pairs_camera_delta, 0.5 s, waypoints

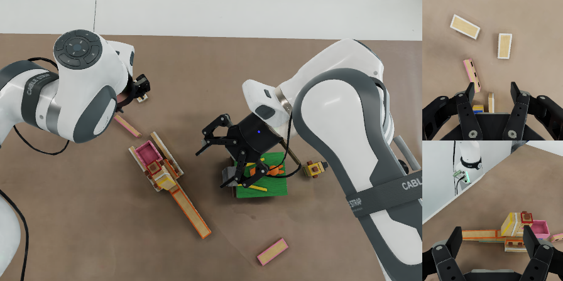R -1 61 568, -69 57 45, -60 -79 10, 80. L -220 -104 748, -6 9 99, 82 -56 10, 63. Camera 864, 2 -15 -99

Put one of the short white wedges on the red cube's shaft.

R: position x=+0 y=+0 z=+0 grip=-1 | L: position x=-12 y=-52 z=+74 rotation rx=+7.3 ry=-4.5 rz=+1.7 grip=+1
